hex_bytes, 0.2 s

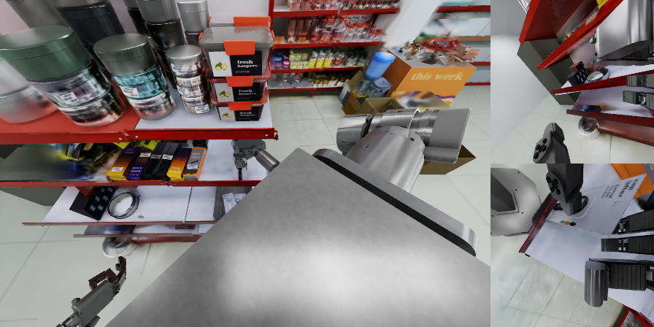R -22 603 459, -10 99 -9, 1 -9 -100, 47, tips -59 -63 139, -70 -116 136, -46 -136 136, -6 -90 65. L -652 830 -16, -92 28 28, 35 22 91, 129, tips -62 47 147, -94 191 126, -74 219 119, -11 105 32. Base. Head -45 55. Camera 1012, -1 81 58, 100 2 0

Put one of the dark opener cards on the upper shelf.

80877A8517AA83C825999800800800800800800800800800800800800800800800800800800000800800800800800800800800800800800800800800800800800
